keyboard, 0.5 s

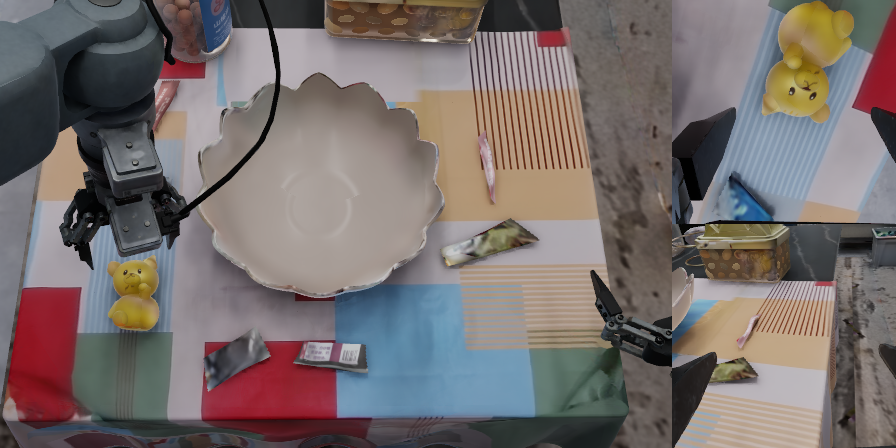R 333 751 275, -26 28 92, 96 3 26, 101. L -216 791 291, -12 96 -25, -91 -21 -37, 84. Camera 868, 2 92 39, 100 -2 0

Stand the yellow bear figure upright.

L> d5 f1 s1 k4 e6 j1 x1
